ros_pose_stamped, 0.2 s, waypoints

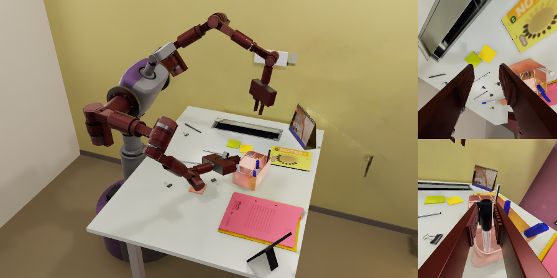R 536 -37 148, 52 84 -19, 85 -48 19, 18. L 559 284 257, -12 -4 -99, 79 -60 -8, 33. Camera 918 -1470 1279, -29 77 -56, 94 35 0
right_pose: {position: {x: 0.5359, y: -0.0366, z: 0.1476}, orientation: {x: -0.634, y: -0.440, z: -0.583, w: 0.254}}
right_gripper: {position: 0.0178}
left_pose: {position: {x: 0.5595, y: 0.2845, z: 0.2571}, orientation: {x: -0.893, y: -0.446, z: 0.064, w: 0.012}}
left_gripper: {position: 0.0329}

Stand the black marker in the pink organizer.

right_pose: {position: {x: 0.5354, y: -0.0366, z: 0.1337}, orientation: {x: -0.638, y: -0.444, z: -0.576, w: 0.253}}
right_gripper: {position: 0.0112}
left_pose: {position: {x: 0.5589, y: 0.2843, z: 0.2573}, orientation: {x: -0.893, y: -0.446, z: 0.064, w: 0.012}}
left_gripper: {position: 0.0327}
